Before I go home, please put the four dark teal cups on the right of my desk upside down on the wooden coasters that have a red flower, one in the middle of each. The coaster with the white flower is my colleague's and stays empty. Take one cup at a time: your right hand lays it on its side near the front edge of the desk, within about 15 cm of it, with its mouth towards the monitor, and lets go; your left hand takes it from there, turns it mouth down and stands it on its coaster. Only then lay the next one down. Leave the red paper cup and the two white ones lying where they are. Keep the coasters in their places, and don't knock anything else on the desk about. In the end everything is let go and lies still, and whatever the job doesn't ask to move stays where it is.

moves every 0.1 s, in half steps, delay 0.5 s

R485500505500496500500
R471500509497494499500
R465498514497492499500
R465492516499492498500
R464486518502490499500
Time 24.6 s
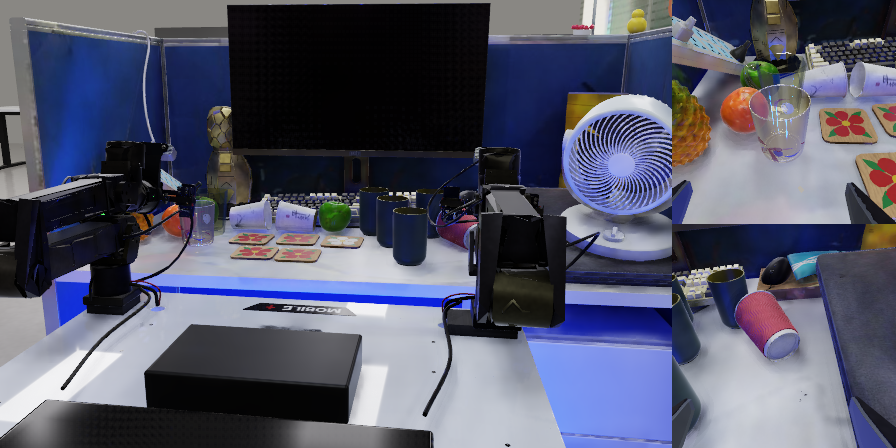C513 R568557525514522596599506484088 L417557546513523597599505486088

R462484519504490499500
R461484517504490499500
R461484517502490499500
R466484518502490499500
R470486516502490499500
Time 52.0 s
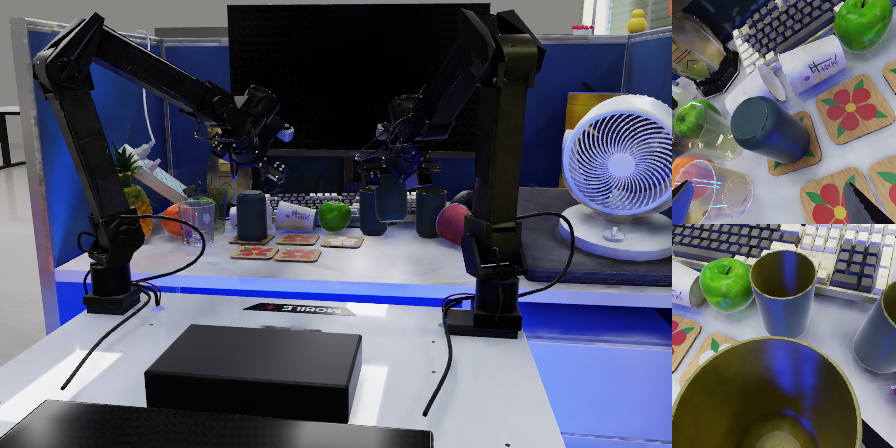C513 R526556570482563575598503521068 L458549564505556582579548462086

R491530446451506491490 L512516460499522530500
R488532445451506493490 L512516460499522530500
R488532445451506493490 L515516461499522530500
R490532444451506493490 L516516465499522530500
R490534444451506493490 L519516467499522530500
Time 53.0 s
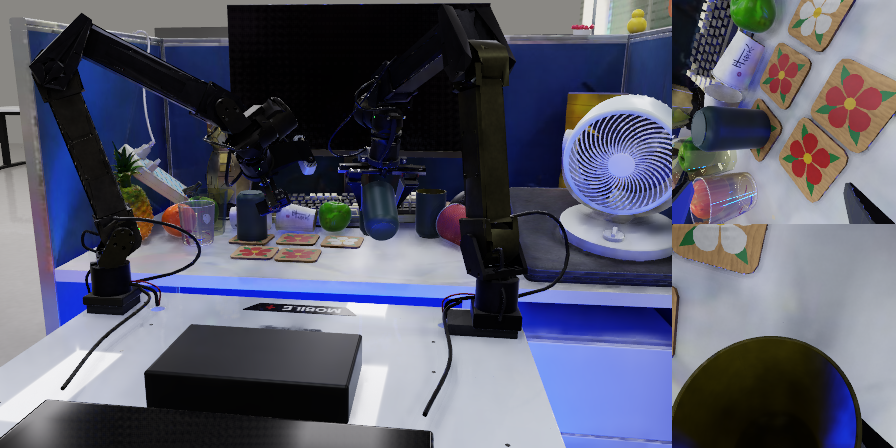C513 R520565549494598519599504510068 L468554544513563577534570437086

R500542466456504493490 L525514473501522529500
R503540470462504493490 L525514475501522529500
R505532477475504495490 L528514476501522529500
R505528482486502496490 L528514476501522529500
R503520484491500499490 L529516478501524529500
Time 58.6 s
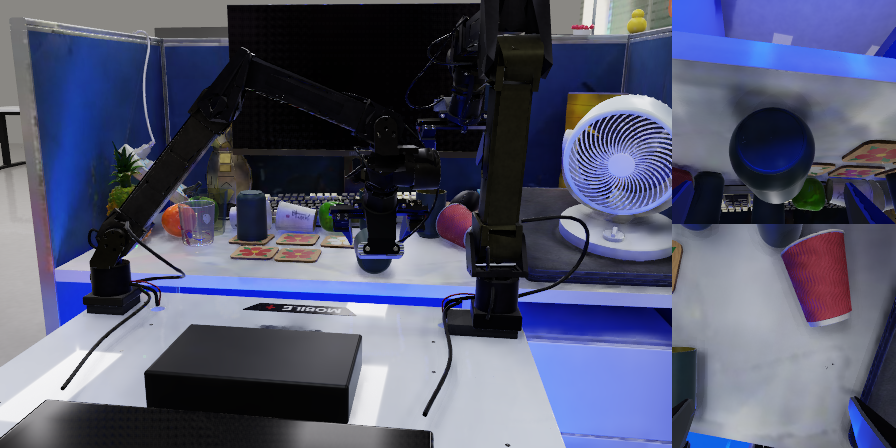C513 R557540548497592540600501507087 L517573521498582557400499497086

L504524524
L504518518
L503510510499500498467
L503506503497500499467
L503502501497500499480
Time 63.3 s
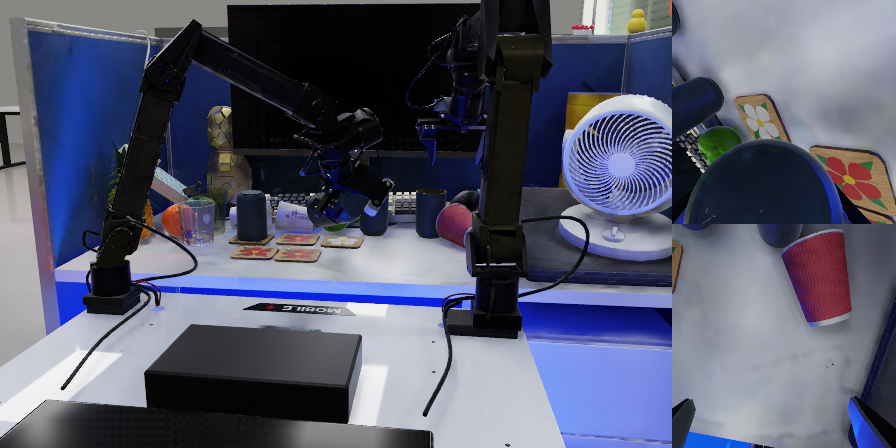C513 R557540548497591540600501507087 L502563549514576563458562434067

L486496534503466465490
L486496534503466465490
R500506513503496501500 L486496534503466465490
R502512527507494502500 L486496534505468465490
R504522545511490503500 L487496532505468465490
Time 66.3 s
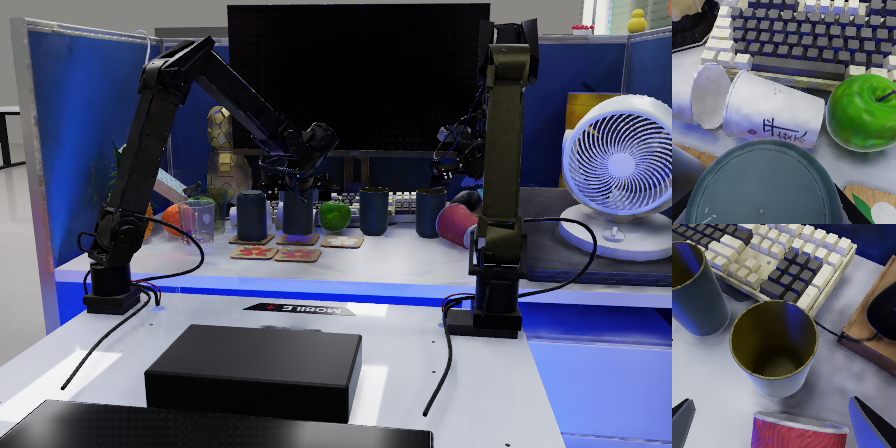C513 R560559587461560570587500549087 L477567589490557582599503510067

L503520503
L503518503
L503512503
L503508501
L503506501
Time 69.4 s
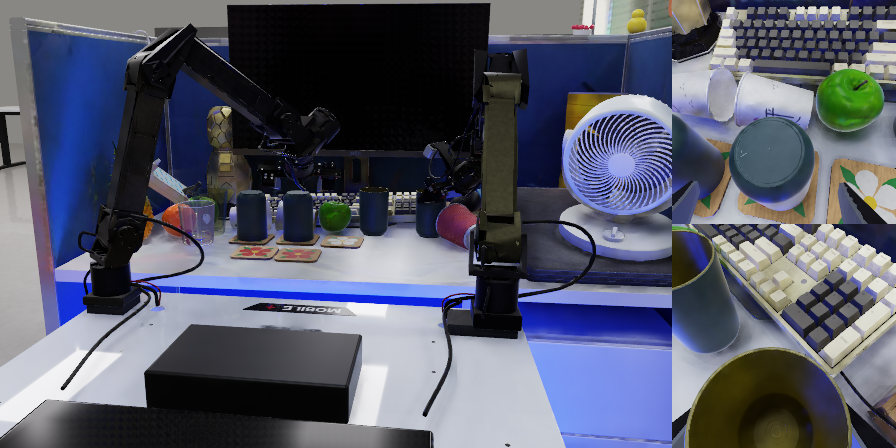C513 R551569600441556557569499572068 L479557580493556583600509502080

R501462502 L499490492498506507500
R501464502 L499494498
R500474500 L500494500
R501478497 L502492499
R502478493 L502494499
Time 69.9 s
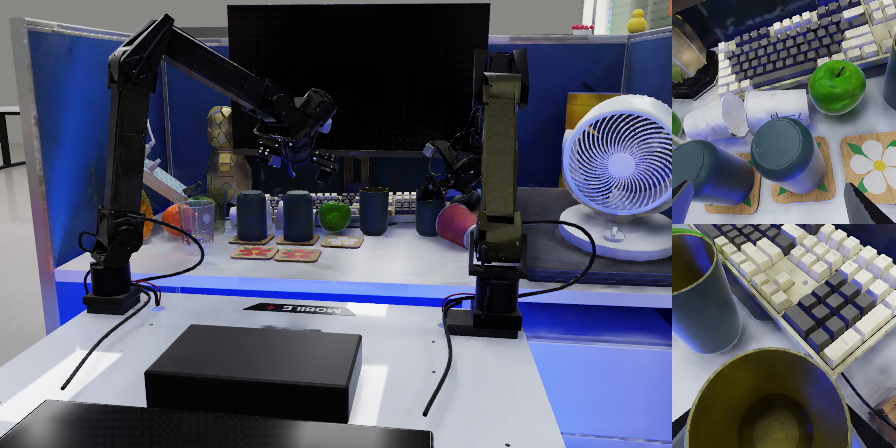C513 R551567600440557556569500573068 L479548574498555584593532481086

R504474492 L500496500
R504474492
R504478492
R503484495
R501486496
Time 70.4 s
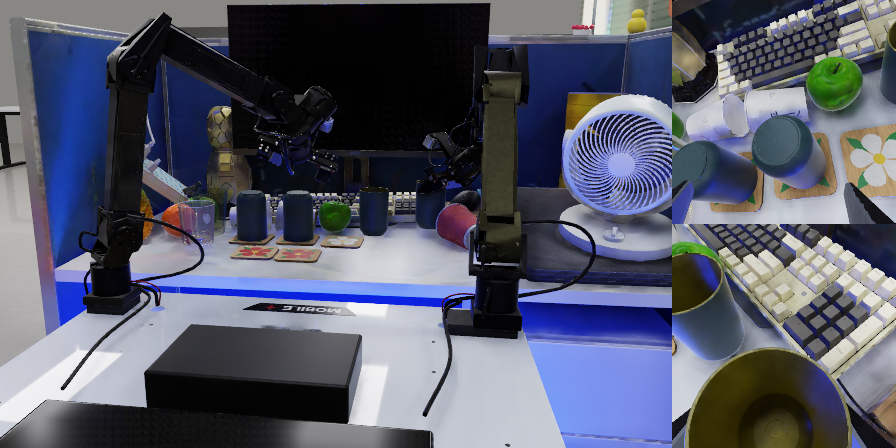C513 R551563600440557556569500573068 L479548574498555583592533480086

R501488497
R501488497
R499490498
R499490498
R500492500
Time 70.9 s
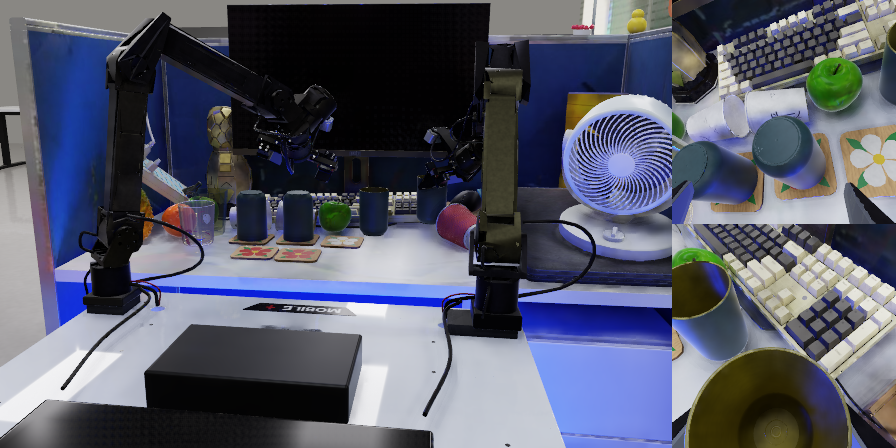C513 R552560599440557556569500573068 L479548574498555583592533480086

R500496500
hold
hold
hold
hold
hold
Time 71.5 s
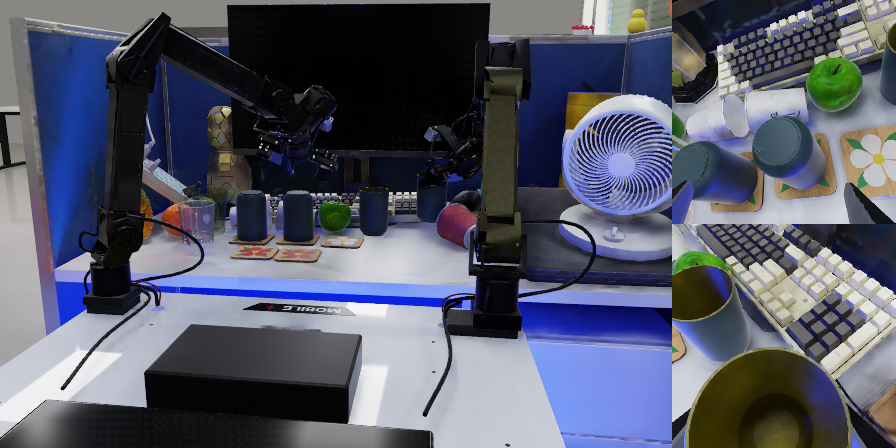C513 R552559599440557556568500573068 L479548574498555583592533480086

R494488500 L503502489502506506500
R487476500 L505506475501510510500
R468474498491506499490 L507508470502518518500
R446478497482508495490 L507510470502520525500
R440492484468514492490 L505508471502522527500
R446504471461518490490 L505508471502524527500
R458514457456522489490 L505508471502524527500
R465516450456522487490 L507508470502524527500
R471518444456522487490 L507510470503524528500
R474518441458522487490 L507510470503524528500
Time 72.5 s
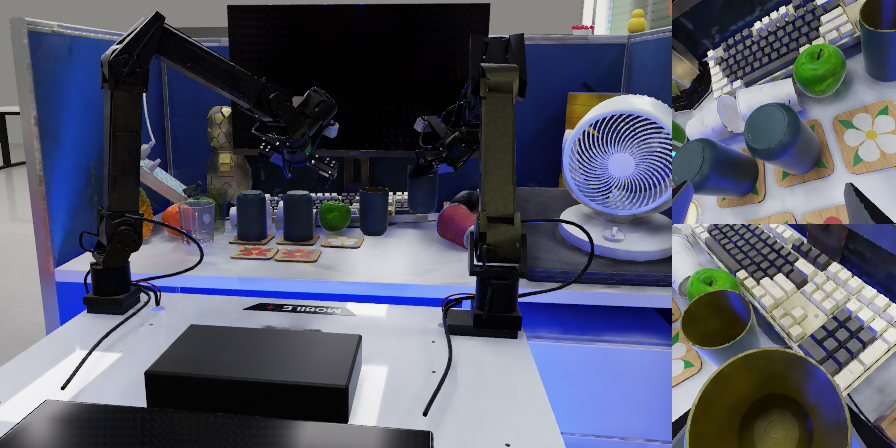C513 R544554598442560554569502572068 L481549568503556583585542469086

R479520437458522487490 L505510471502524527500
R481518437458520487490 L506510473502524527500
R483518436457520485490 L506510473501524527500
R483520434457520485490 L509512470501524527500
R485526434455520485490 L506514468501524527500
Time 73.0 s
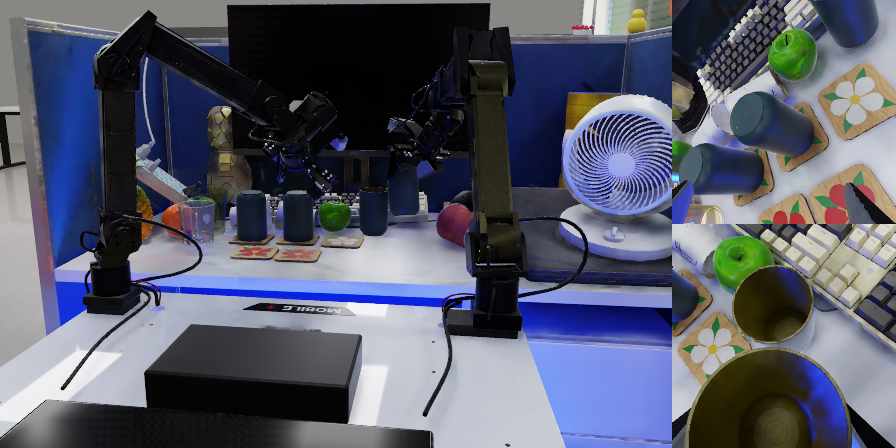C513 R533556588453579539579517559068 L483551561508556582567558454086

R486530431453520484490 L506516468501526529500
R490530430455520483490 L506514468501526529500
R490530430455520483490 L508514468501526527500
R490530432455520483490 L508516468499524528500
R490530430455520483490 L509516470499524528500
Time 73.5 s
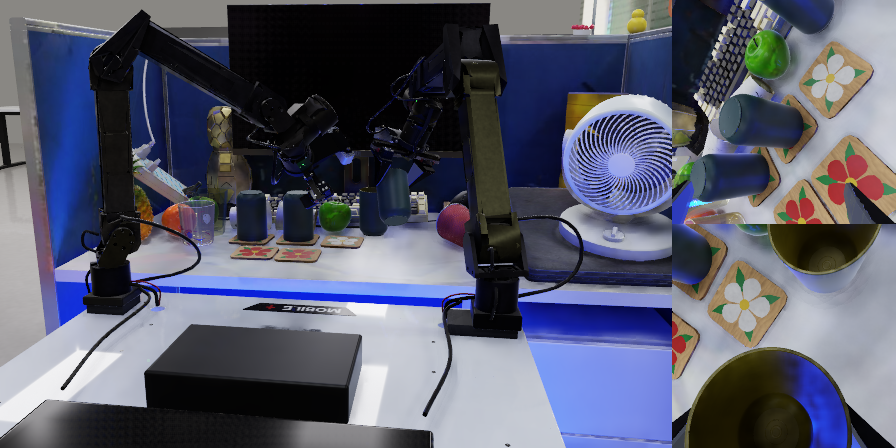C513 R527558574464591519587526542068 L485552554513557581545569444086

R489530428455518483490 L509516470501526529500
R490530430455518483490 L511514469501526529500
R493536433455518483490 L511516469501526529500
R491538434455518483490 L509518470499524530500
R492546444455518483490 L512518471499524528500
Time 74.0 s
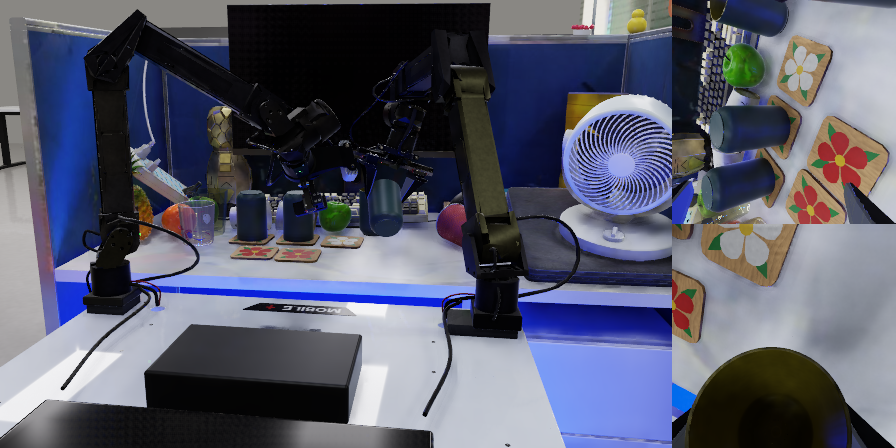C513 R522563560473596492594528521068 L487554547517560578518576438086

R494552449453518484490 L512518471501526527500
R501548464460514486490 L513518470501526527500
R502542474465512488490 L513516470501526527500
R505532482478506490490 L514518472499526530500
R505528484485502494490 L514518472499524530500
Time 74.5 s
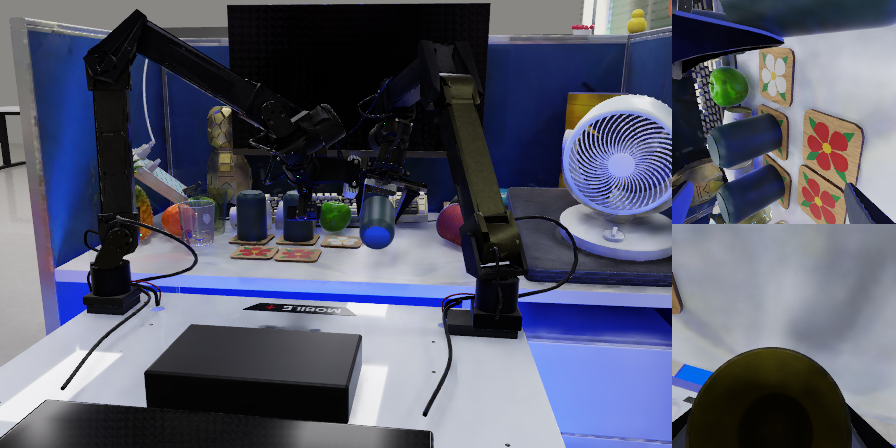C513 R518571546479591464598522498068 L490557539519564575487577437086

R508522487492500494490 L514518472501524529500
R506522487492500494490 L514518472501526529500
R507516489492500494490 L517518475501526527500
R507512489492500496490 L517518475499526528500
R508506487494500496520 L517520475499526530500
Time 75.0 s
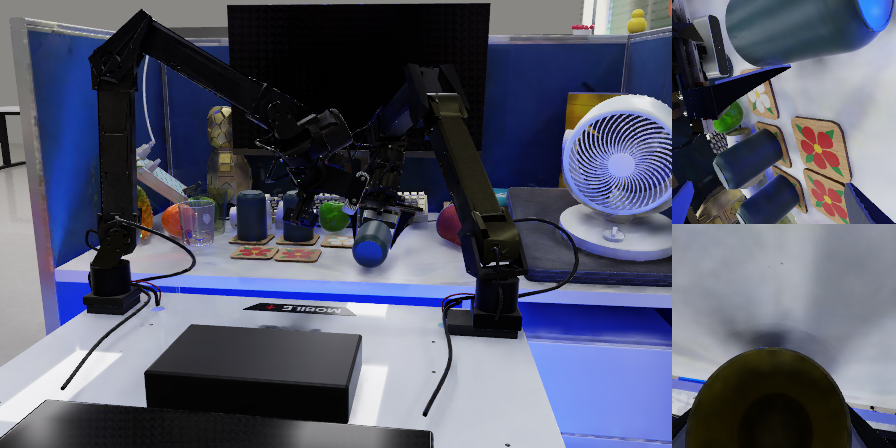C513 R517580542480584450598516487068 L494559532521568571460572443086

R508504487494500496520 L518520477499526530500
R507502489494498494515 L520520479501526529500
R508500491494498494500 L520518479501526529500
R510484491494498494500 L521520480501526529500
R511472490494498494500 L522520482499526530500
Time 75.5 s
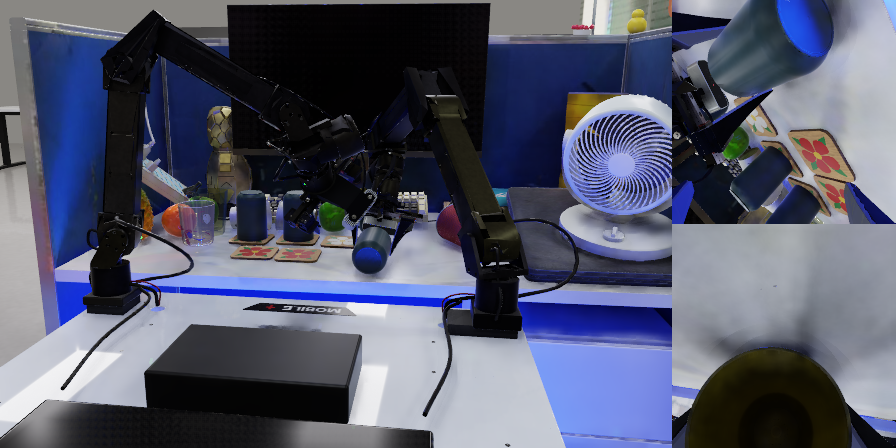C513 R517583542479584449598516486070 L498561527521571567439563452086

R517450494507498496500 L522520484499526530500
R527434498518498496500 L523520486501526529500
R539428502528498495500 L518518490501524527500
R548436505529498493500 L514516491500520525500
R549446507527498493500 L513514494501518521500
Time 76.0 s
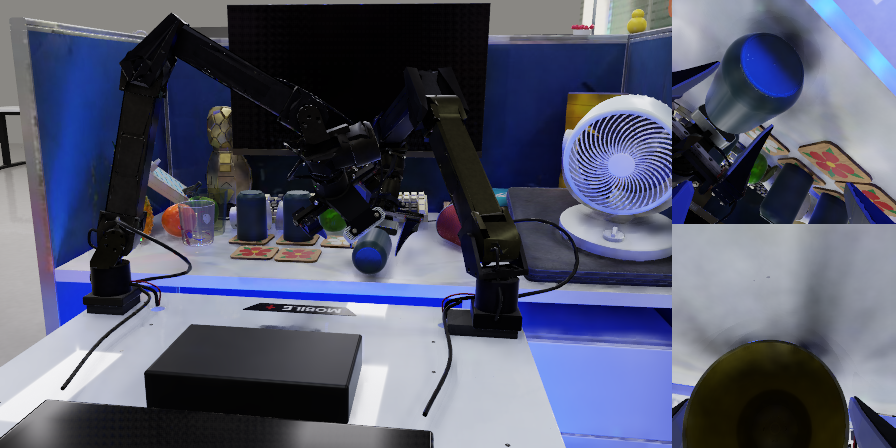C513 R518581541480583447598515486087 L504565522519575563418547468086

R552448510528498495500 L509514495501516521500
R558450510526498496500 L509514495501516521500
R561450512527496493500 L507514496501518521500
R544466507519496494500 L503512495499514515500
R547468508520496496500 L503510497499512515500
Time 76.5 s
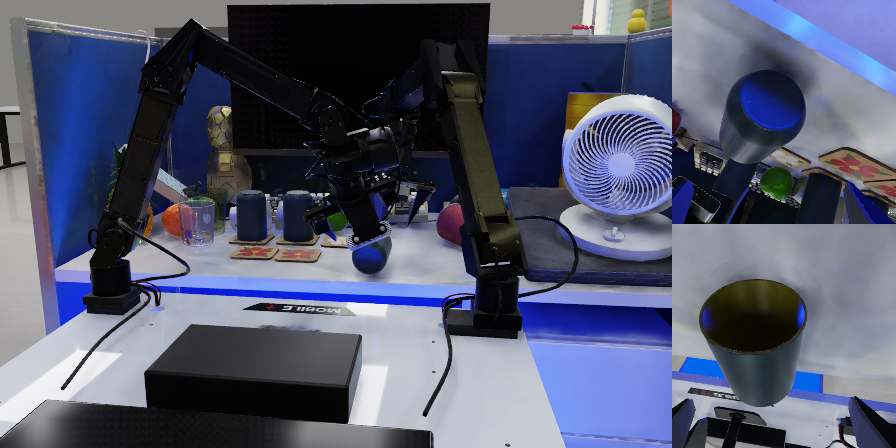C513 R525565542482592465598515489087 L509567520516578561407532483086

R556464509522496495500 L506510498499514517500
R563456513525498494500 L504514499500516519500
R549468509520496496500 L501512497499512517500
R540476508520496496500 L501512497499512517500
R537480509522496495500 L501512497499512517500
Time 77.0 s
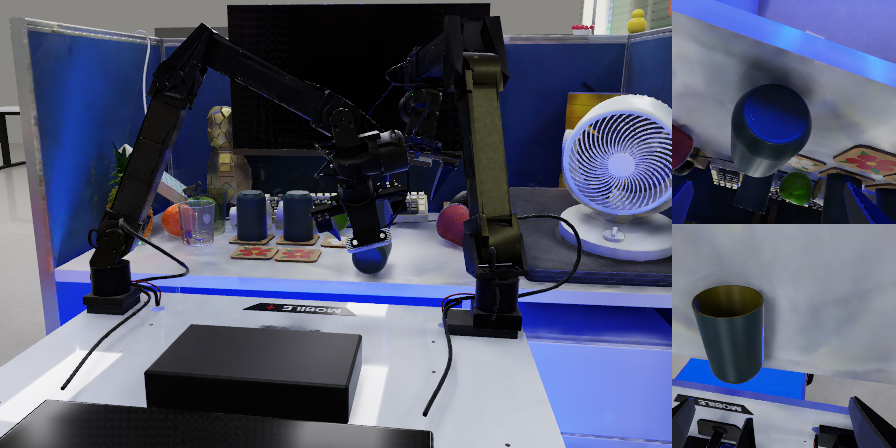C513 R535555544483597481598515492087 L512568520514579559403523493086

R535478512522498495500 L499512498499512517500
R531482511520498496500 L499510498501512515500
R524488509515498495500 L497510499500510513500
R521490508513498496500 L498510501499508511500
R519492506511498496500 L498510501499506511500
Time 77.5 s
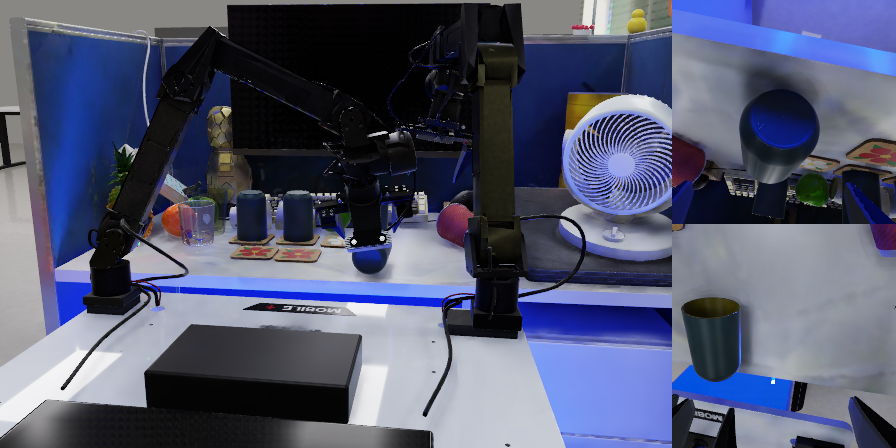C513 R547546545485599499599515496087 L514568519512581558401512503086

R517494507511498496500 L497510499499506511500
R518492509511498496500 L497510499499506511500
R518492509511500496500 L498510501499506511500
R515494508507500496500 L497510499499506509500
R508498506 L496510499498504507500
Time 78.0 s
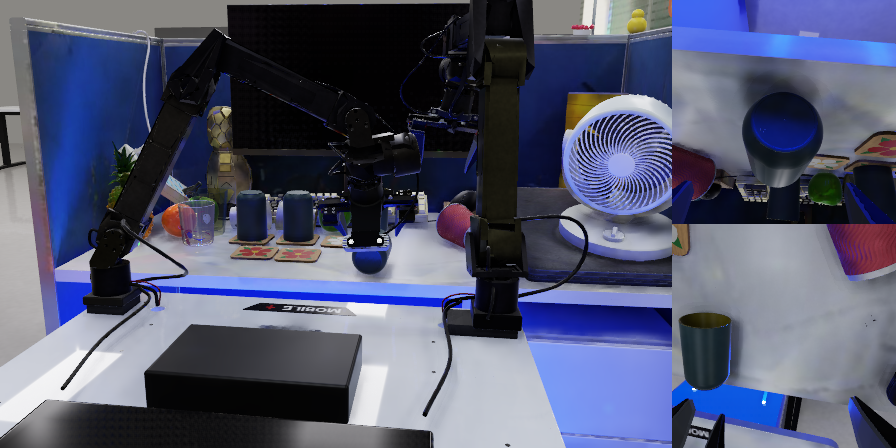C513 R551542546486598510599515498087 L515569519511581558401506510086

R506502504 L494508500
R506502504 L494508500
R504502505 L496508499
R504502505 L496508499
R504500505 L497504499
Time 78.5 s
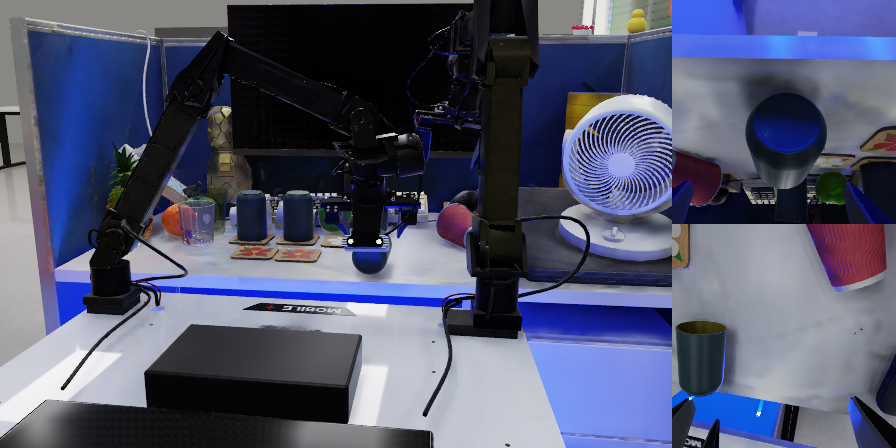C513 R554541547486598517599514499087 L516569519510582557401502514086

hold
hold
hold
hold
hold
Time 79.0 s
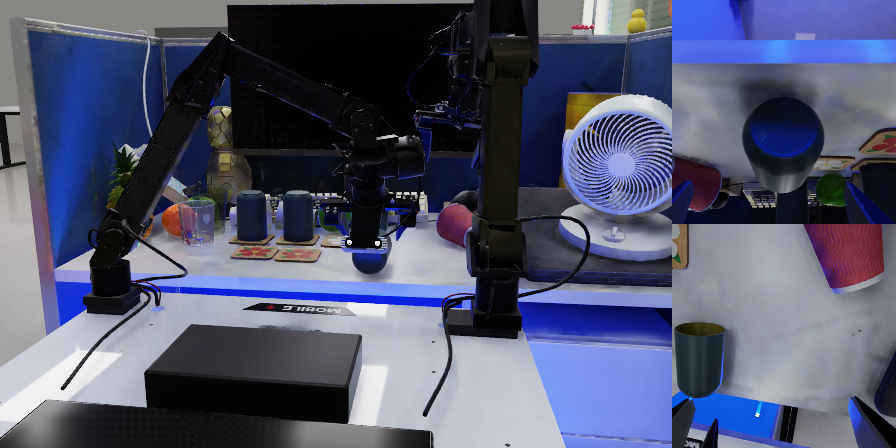C513 R554541547487598517599513499087 L515570519509582557401501514086

L500514513
L499526523
L501534529
L503534528502502499500
L505532528
L505532528501504497500
L505532528
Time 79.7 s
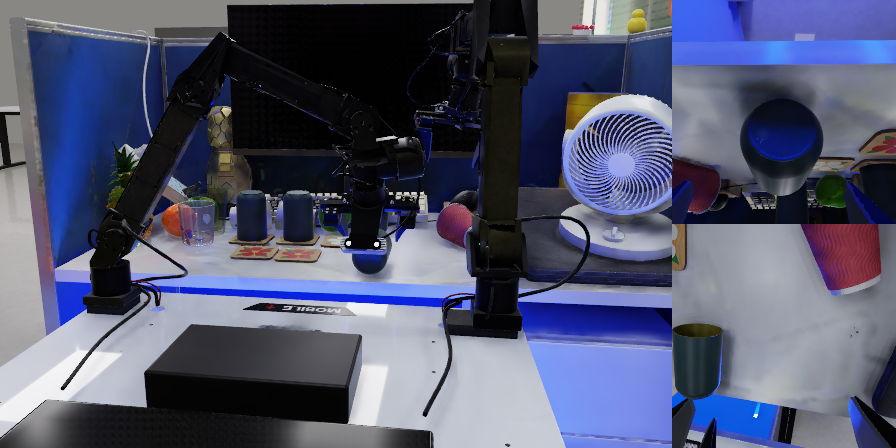C513 R555541547488598517599513499087 L515572521508582556401500514086

L505532528499504498500
L505524522
L505518515
L504510507502502499467
L503506503502502499467
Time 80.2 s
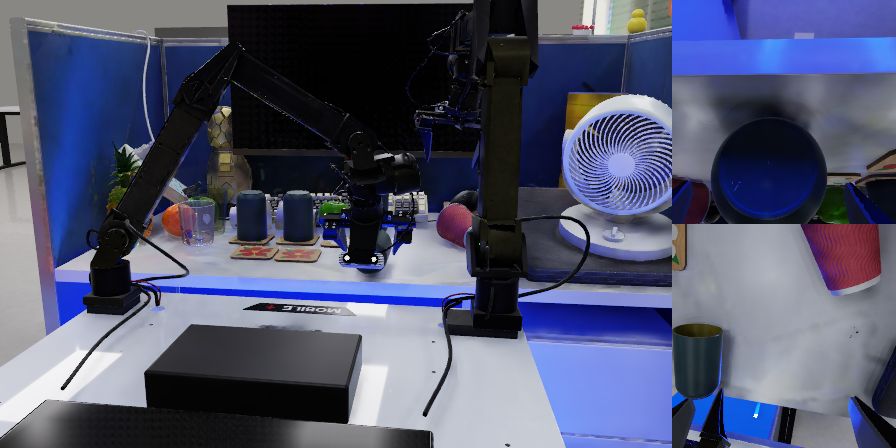C513 R555541547488598517599513499087 L514580528509582557401500515086

L501502502500502500479
L500500500500500500488
L502500499500500500488
L502502499500500500488
L500488500
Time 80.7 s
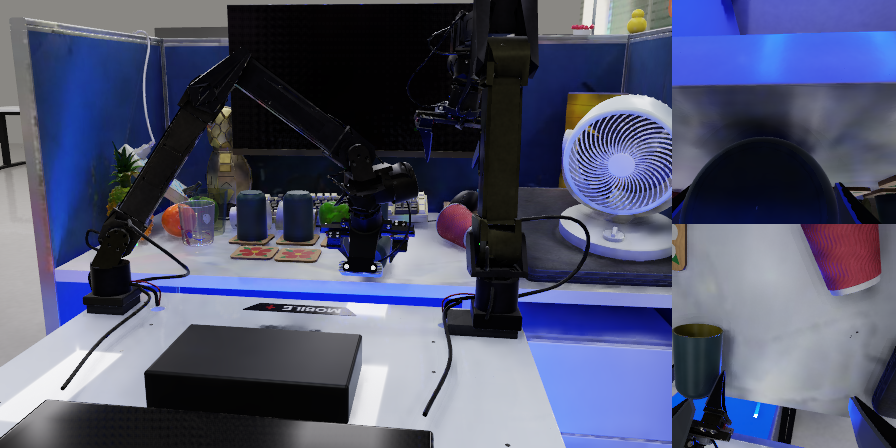C513 R555541547488598517599513499087 L515584531509582556401500516067

L498472501
L496460501498494492490
L495450504497486484490
L496446506494476475490
L492448507492470469490
L492450507493470471490
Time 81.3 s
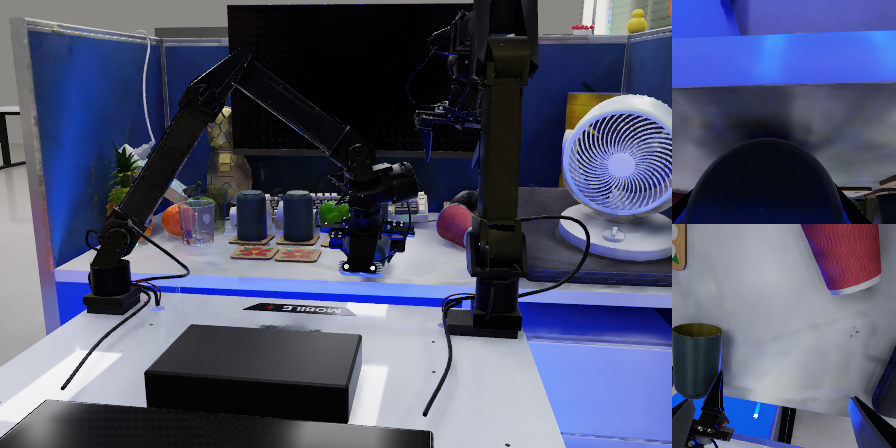C513 R555541547488598517599513499087 L514583531508583556401499517067

L490452508494474475490
L493468504495484485490
L497480503499492492490
L501490502
L501492502
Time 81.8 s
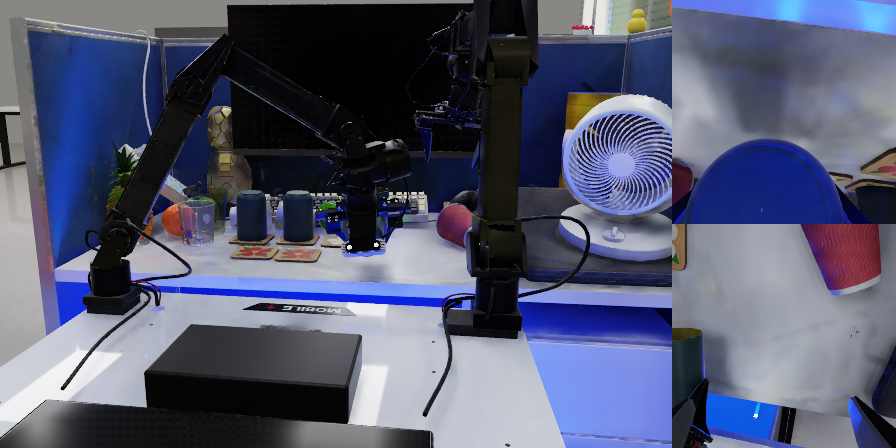C513 R555541547488598517599513499087 L513573532513583554401515501067

L501492502
L503490501
L503492501
L501492504
L501494504
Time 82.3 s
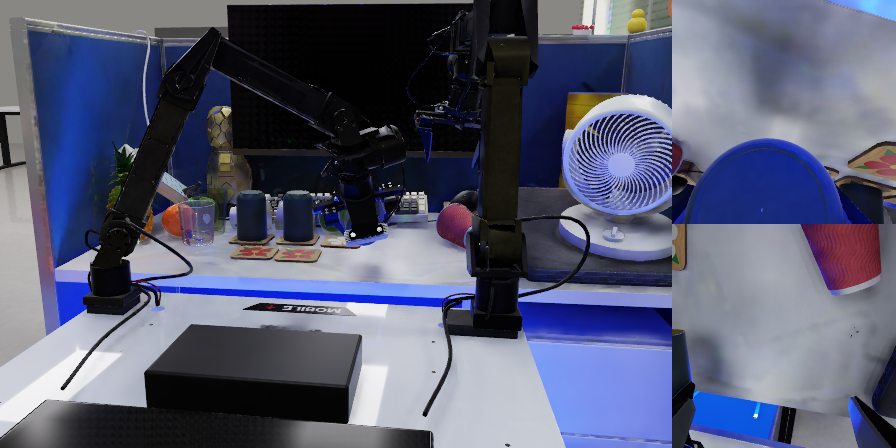C513 R555541547488598517599513499087 L512570532514584553402520495067

L501496502
hold
hold
hold
hold
L494488502494494494490
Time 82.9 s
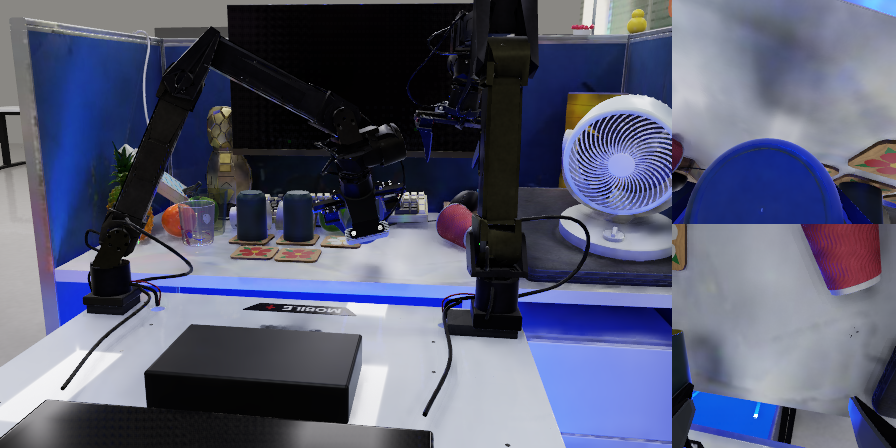C513 R555541547488598517599513499087 L512570532515583553402521494067

L490476503489488487490
L485472505483480480490
L481476506479476475490
L479482507477474474490
L478484509476474472490
L480488511475474470490
L481488513475474470490
R494506513507496502500 L481490513475474470490
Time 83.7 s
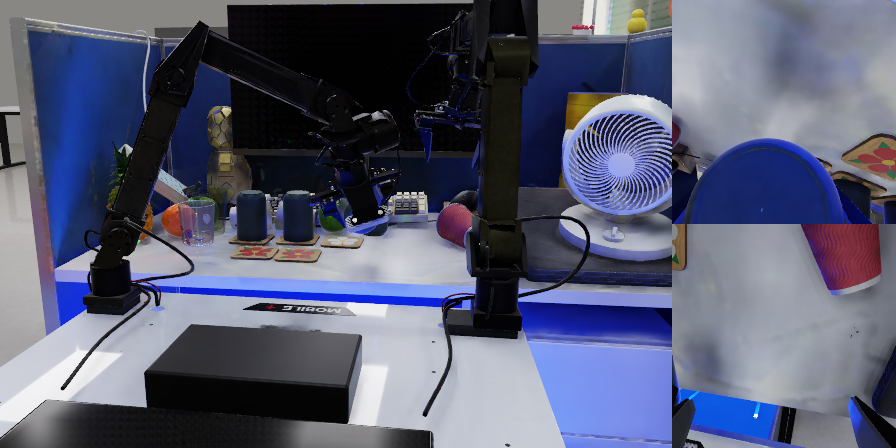C513 R555541547488598517599513499087 L510565534518585550406530484067

R485510526513494502500 L481490513475474470490
R473518547520490504500 L482492514477474470490
R466518562527488506500 L483494514477474470490
R460522570530488507500 L483494514477474470490
R459524573530488507500 L484494516475474470490
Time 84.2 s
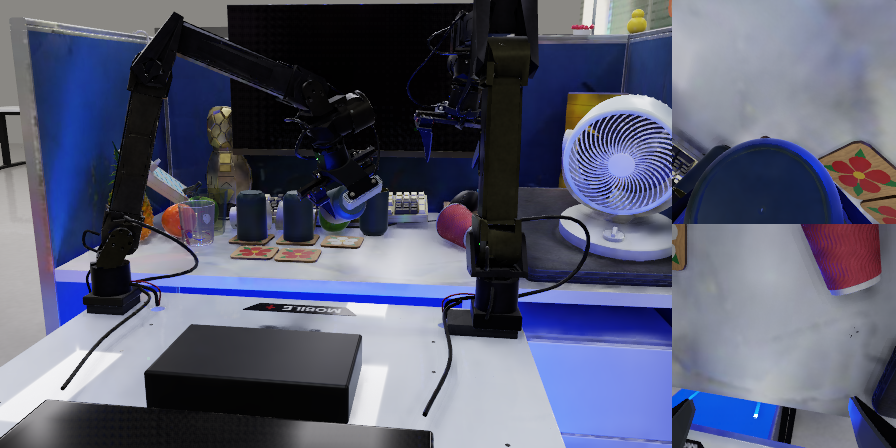C513 R554541548488598518599513500087 L504560538527587541421544458067

R472514549519492506500 L492496509482484478490
R473512551521492506500 L492498509482484478490
R467516559523490507500 L489500510481482475490
R471514545519492506500 L492498509485486480490
R474510544521492506500 L492498509484484478490
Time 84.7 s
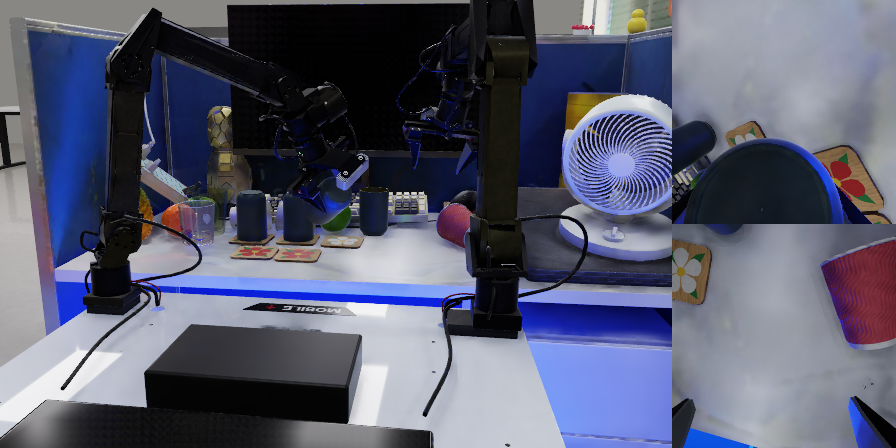C513 R547547560483593533598514511087 L498557543538586535446551433067

R472512549525490506500 L489498510481480473490
R466514557530486507500 L483498518477476470490
R467512555530486507500 L485498520479476467490
R471506552532486506500 L487500517476476466490
R473504547532486506500 L487500517476476466490
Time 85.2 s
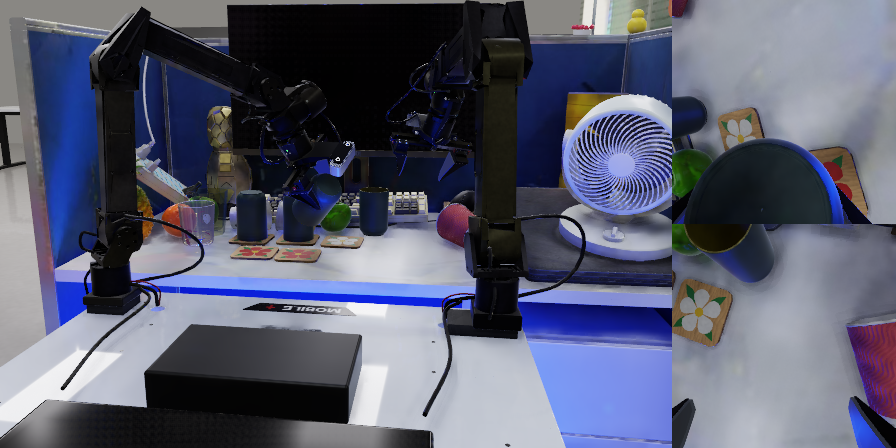C513 R542551569479588543597515517087 L494557546545584532463550422067

R476504542532486506500 L487502517478476465490
R477502539532486506500 L487504517479476467490
R478500537532484508500 L489508516478476465490
R478498535532484508500 L489510516478476465490
R480494530532486506500 L494516513478476465490
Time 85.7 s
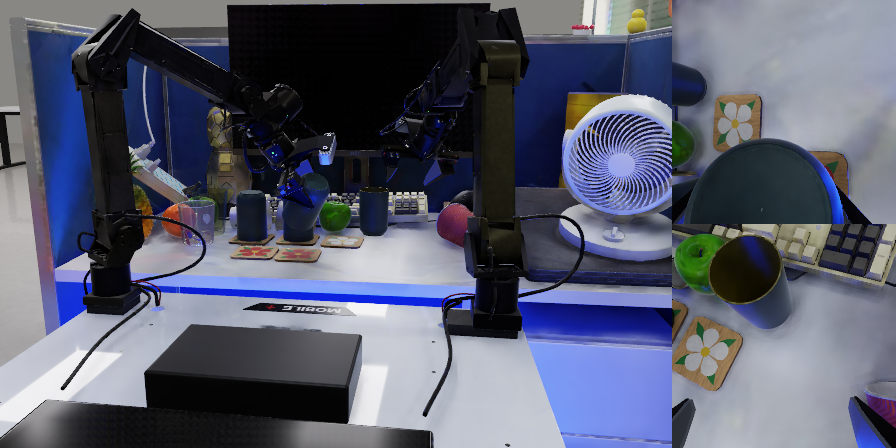C513 R536555581470576558594514530087 L487557551556577531494541409067

R484494528532486506500 L497518511478476465490
R487492525532486506500 L502520508480476464490
R489494523532486506500 L506518504480476464490
R487492519533486506500 L509518501482480470490
R489490516533486506500 L509516501485486473490
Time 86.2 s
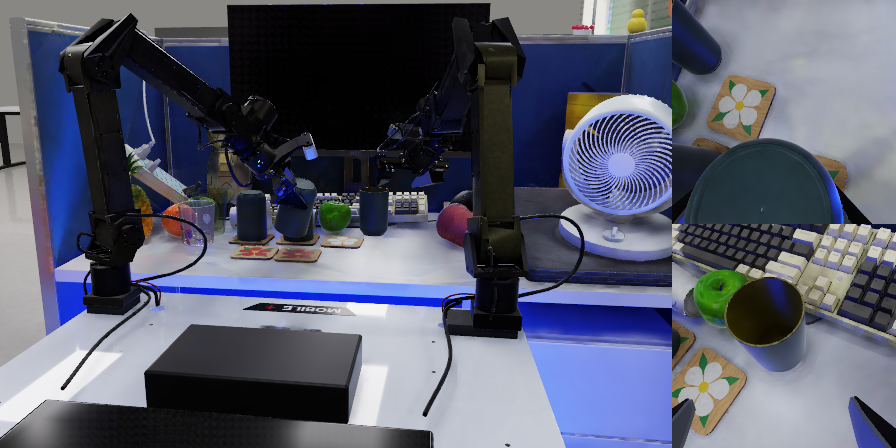C513 R531558588461561569590510542087 L482561556565568533523524406067

R494488513523490505500 L509508501492494482490
R495486510518492505500 L508508499496500489490
R494490508518492505500 L508510499498502494490
R496492506514492504500 L507512496
R497490503509496503500 L507512496
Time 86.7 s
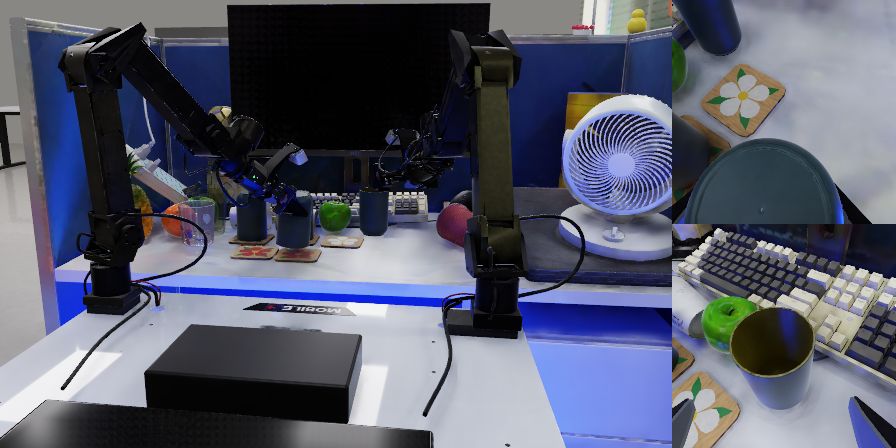C513 R528560592452544576585504552087 L481566557571559539545504411067

R499490503507498502500 L507512496
R501492502 L505514496
R500494500 L506512498
R500494500 L508508498
R500494500 L507502496
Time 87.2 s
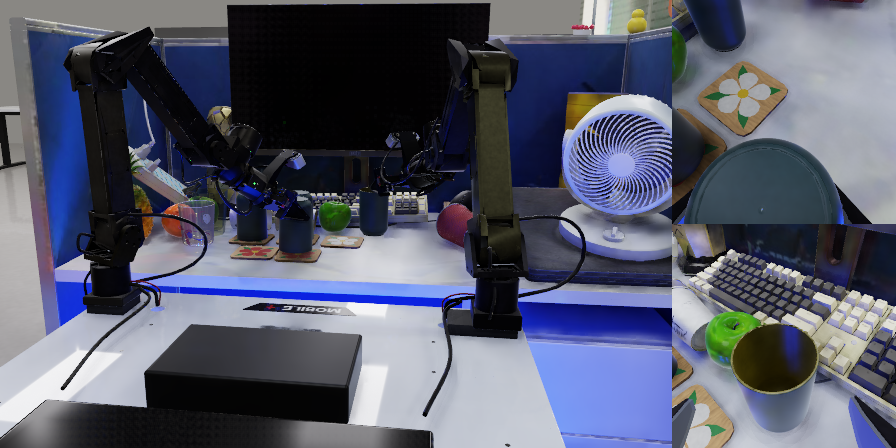C513 R528559593448536577583501556087 L481568557572557539547501412067

L505502496
L505502496
L505502496
L505502496
L505502496
